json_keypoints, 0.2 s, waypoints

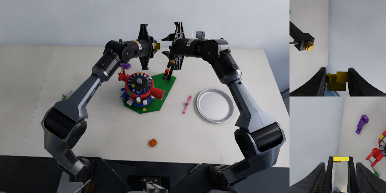R 440 -34 355, 56 57 -60, -69 -8 -72, 40. L 460 12 329, 64 -50 -59, 70 6 71, 27. Camera -17 24 871, 42 2 -91, 5 -100 0
{"right": {"points": [373.4, -102.3, 428.0, 461.1, -31.9, 376.8, 419.9, -36.7, 334.1]}, "left": {"points": [383.9, 71.8, 399.6, 477.1, 13.3, 346.1, 443.8, 10.3, 312.4]}}

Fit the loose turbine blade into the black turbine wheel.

{"right": {"points": [386.7, -88.8, 412.9, 474.2, -17.5, 362.2, 432.2, -22.1, 319.1]}, "left": {"points": [383.9, 71.8, 399.5, 473.1, 12.9, 342.0, 447.7, 10.7, 316.4]}}
